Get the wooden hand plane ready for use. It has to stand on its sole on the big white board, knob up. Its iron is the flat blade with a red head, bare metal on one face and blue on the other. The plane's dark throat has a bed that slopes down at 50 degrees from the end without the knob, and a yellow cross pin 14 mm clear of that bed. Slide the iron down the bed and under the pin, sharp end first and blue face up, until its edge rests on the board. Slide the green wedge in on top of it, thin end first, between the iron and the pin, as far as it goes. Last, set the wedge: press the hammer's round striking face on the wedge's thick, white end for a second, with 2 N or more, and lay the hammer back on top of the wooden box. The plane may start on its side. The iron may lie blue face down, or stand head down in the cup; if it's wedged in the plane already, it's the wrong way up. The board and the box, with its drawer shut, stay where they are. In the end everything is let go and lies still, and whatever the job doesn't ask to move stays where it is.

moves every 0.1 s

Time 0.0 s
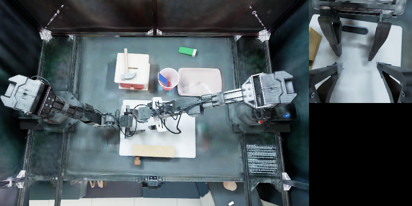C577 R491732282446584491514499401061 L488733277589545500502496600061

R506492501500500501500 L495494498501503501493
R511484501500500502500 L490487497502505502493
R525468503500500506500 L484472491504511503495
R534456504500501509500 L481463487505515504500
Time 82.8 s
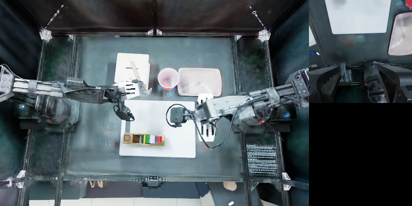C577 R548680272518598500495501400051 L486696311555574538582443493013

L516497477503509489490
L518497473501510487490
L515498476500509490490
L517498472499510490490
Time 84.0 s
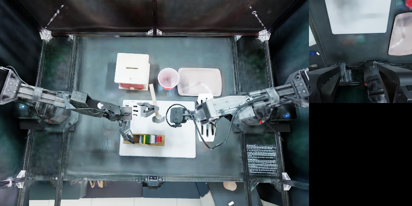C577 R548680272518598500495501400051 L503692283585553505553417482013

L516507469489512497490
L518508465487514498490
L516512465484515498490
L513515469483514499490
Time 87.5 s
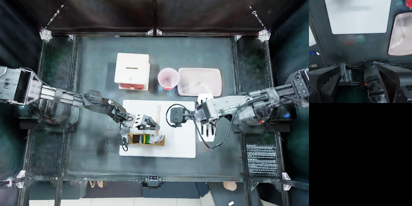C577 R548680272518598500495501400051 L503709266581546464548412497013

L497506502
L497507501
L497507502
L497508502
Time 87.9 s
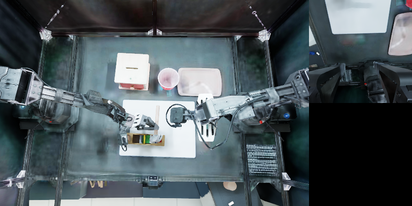C577 R548680272518598500495501400051 L502711266581546464548412497013

L497508502
L497507501
L497507501
L496508501
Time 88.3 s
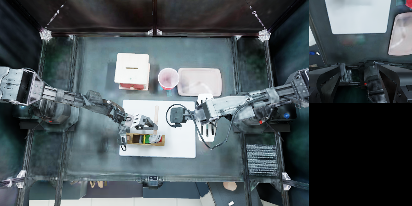C577 R548680272518598500495501400051 L501712266582545464548412498013

L497508501
L496510500
L500500500500500500490
hold
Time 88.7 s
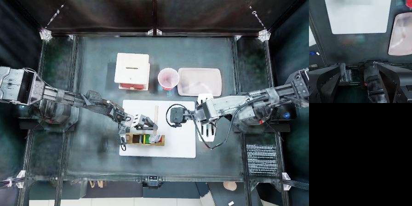C577 R548680272518598500495501400051 L501712266582544464547411499013

hold
hold
hold
L499502500
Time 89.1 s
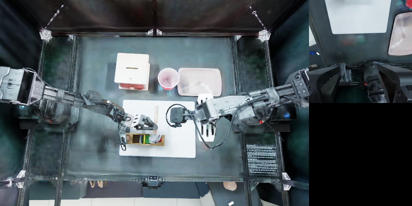C577 R548680272518598500495501400051 L501712266582544464547412499013

L497505500
L497505500
L497505500
L498505500
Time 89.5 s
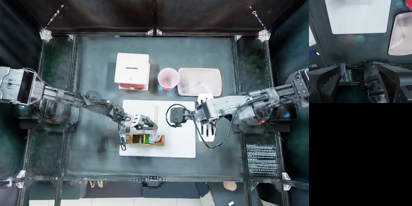C577 R548680272518598500495501400051 L501712267583543464546411499013

L498505500
L498505500
L498505500
L497505500
L498504499
L498504500
L499504500
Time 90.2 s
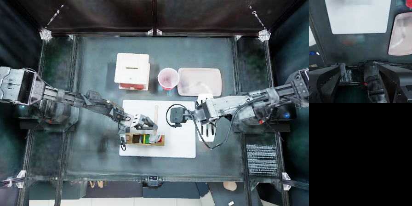C577 R548680272518598500495501400051 L501712267583543464546411499013

L498503500
L498504500
L499503500
L499503499
L498504500
L498504499
L499503499
L499503499
L501498499
L505491500501500499490
L505483501505499500490
L506473504508497500490
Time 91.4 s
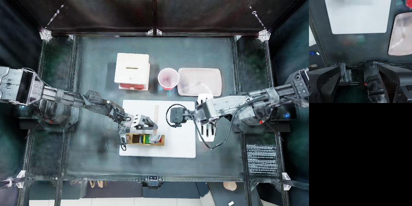C577 R548680272518598500495501400051 L501712267582547466548413495013

L502466512513494501490
L499460518515492500490
L494460526515489501490
L491462530515488501490
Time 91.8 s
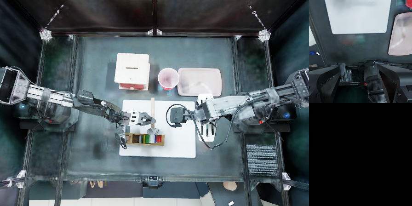C577 R548680272518598500495501400051 L498706275581557485555418484013

L494469523509491500490
L493472523507492501490
L492474528506490502490
L492475527505490502490
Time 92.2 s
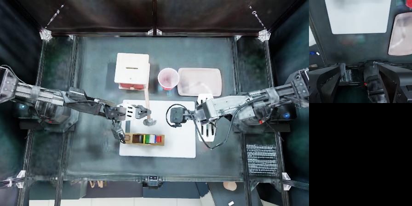C577 R548680272518598500495501400051 L493702284578563500562424479013

L492477531505489503490
L490478534506488504490
L491479532505489503490
L490480533504490505490
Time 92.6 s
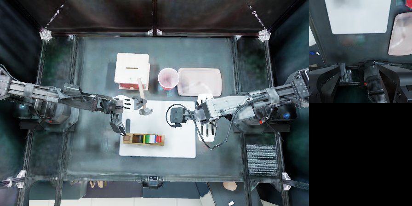C577 R548680272518598500495501400051 L488700295570569515571432481013

L488482535502489507490
L490482532501490506490
L489484533499490507490
L488485534498489509490
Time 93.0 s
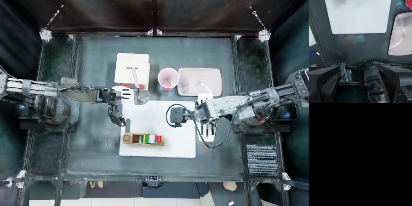C577 R548680272518598500495501400051 L483700306558578524581443488013

L491486530498490507490
L491488530496491508490
L489491532495491511490
L492492526495493508490
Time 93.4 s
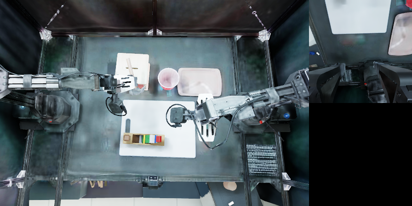C577 R548680272518598500495501400051 L477699317543586526590456498013

L492494527493493509490
L492495528491493511490
L489497533488493513490
L489499533486493512490
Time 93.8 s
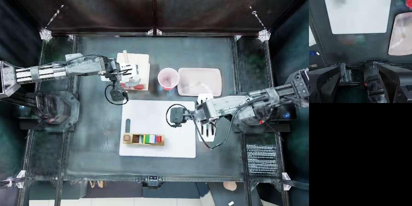C577 R548680272518598500495501400051 L472701327525595518596473509013

L491500528484495511490
L492501524482497509490
L495501519481499508490
L496502517481500506490
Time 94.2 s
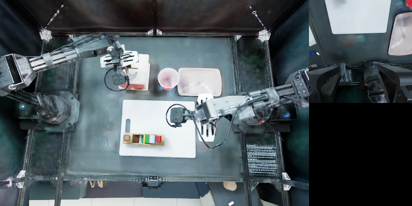C577 R548680272518598500495501400051 L468705334510599497598491515013

L499502513480502504490
L500502510480503503490
L502504507482503502490
L503506504484504501490
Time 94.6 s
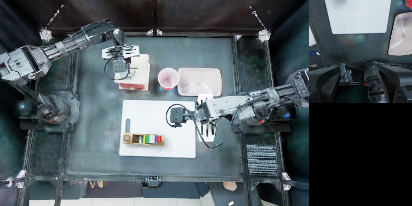C577 R548680272518598500495501400051 L466710337502596473599501512013

L504507502490503499490
L505506502494501498490
L505502502498500497490
L505499502500500497490
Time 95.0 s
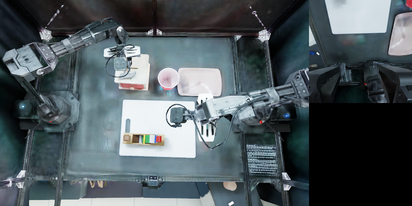C577 R548680272518598500495501400051 L466714337500594466599503510013

L504498502
L503497502
L503497502501500498528
L503497502501500498528
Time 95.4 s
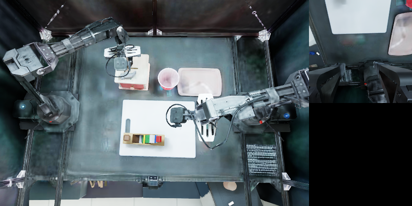C577 R548680272518598500495501400051 L467714338501594466599502510027

L502497501500500498522
L502496500
L501496500
L501496501
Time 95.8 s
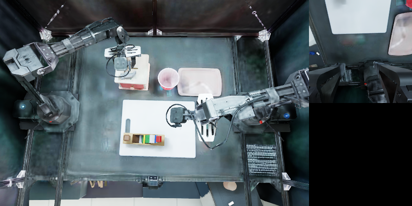C577 R548680272518598500495501400051 L467714337502594466599501510039

L500497501
L500497500
L501497500
L501494500
L500493501
L501483501
L501475501
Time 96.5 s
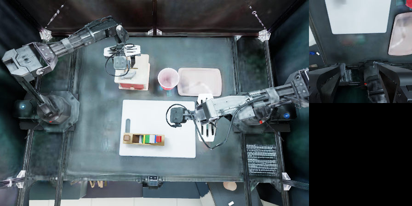C577 R548680272518598500495501400051 L467711337502594465600501509039

L502464502
L502457501
L501462501
L501470500
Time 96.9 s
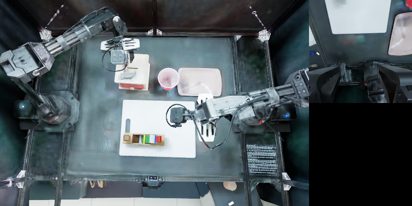C577 R548680272518598500495501400051 L467699337502594465600501509039

L501482500
L501492501
L502496501
L501497500
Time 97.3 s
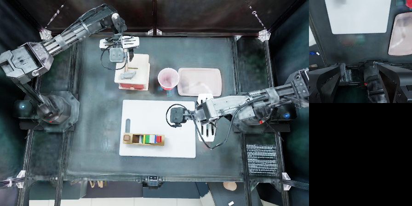C577 R548680272518598500495501400051 L467696337502594466600501509039

L501498500
L502498501
L501498500
hold
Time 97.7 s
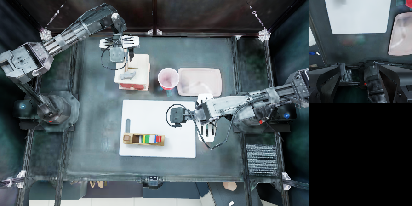C577 R548680272518598500495501400051 L467696338502594466600501510039

hold
hold
hold
hold
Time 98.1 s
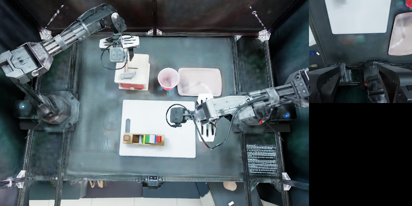C577 R548680272518598500495501400051 L467696338503594466600501510039

hold
hold
hold
hold
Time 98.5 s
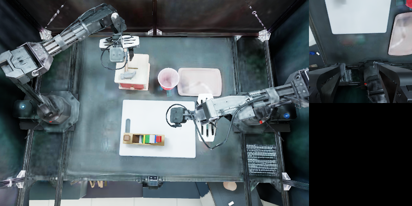C577 R548680272518598500495501400051 L467696338503594466600501510039

hold
hold
hold
hold
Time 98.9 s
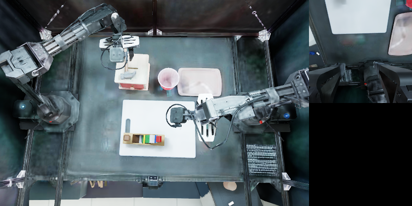C577 R548680272518598500495501400051 L467696338503594466600501510039

done
